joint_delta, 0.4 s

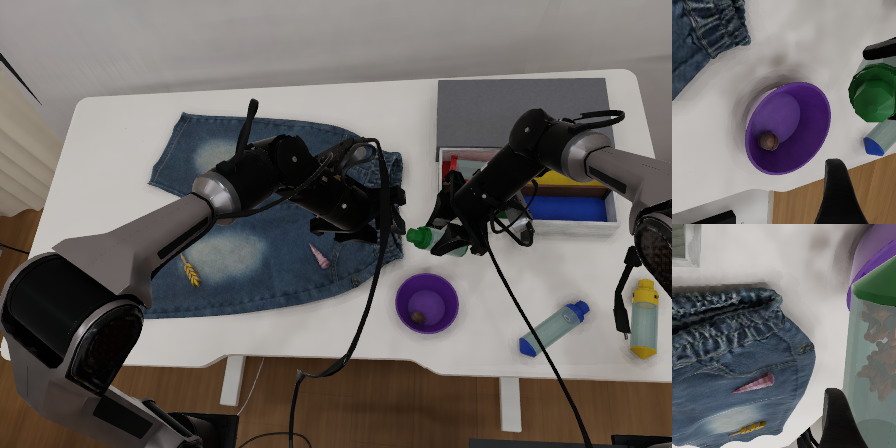R joints 21 123 -79 45 62 77, 310 -37 125, -29 58 -77, -96 -22 20, 35. L joints -29 101 -67 -34 48 -14, 293 40 197, 0 -51 -86, 9 -86 51, 41. Camera 1 1 856, 41 15 -90, 5 -99 -14

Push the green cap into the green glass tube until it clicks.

R518524393272510719465 L500500500500500500501
